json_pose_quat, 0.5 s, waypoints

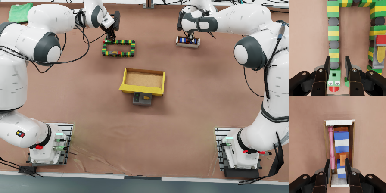R 654 -284 61, 0 -3 -100, 99 -14 1, 30. L 648 214 63, -1 -21 -98, -100 4 0, 30. Camera -142 -15 1094, 35 1 -94, 2 -100 -1
{"right": {"position": [0.654, -0.284, 0.061], "rotation": [0.011, 0.756, 0.654, -0.007], "gripper": 0.030}, "left": {"position": [0.648, 0.214, 0.063], "rotation": [0.079, 0.691, -0.715, 0.074], "gripper": 0.030}}

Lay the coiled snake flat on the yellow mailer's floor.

{"right": {"position": [0.659, -0.282, 0.063], "rotation": [0.002, 0.748, 0.663, -0.001]}, "left": {"position": [0.655, 0.208, 0.056], "rotation": [0.080, 0.685, -0.721, 0.070]}}
